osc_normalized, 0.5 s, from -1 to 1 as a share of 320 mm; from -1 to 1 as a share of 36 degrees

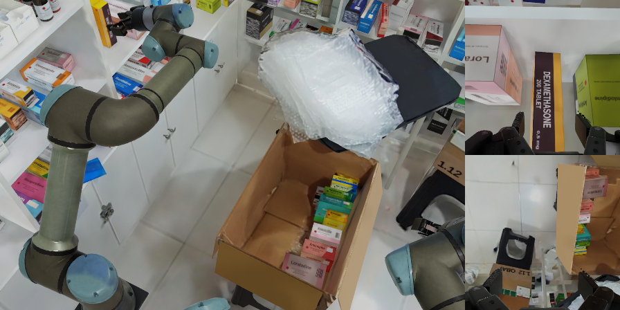R 376 -395 1109, 47 1 -88, 1 100 2, 88. L 747 754 1026, 0 92 -40, -100 0 -1, 63. Camera -234 -184 2047, 52 26 -81, 45 -89 0

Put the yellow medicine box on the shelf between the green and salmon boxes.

[0.000, 0.000, 0.000, 0.000, 0.000, 0.000, -1.00, 0.000, -0.303, 0.045, 0.000, 0.000, 0.000, -0.45]
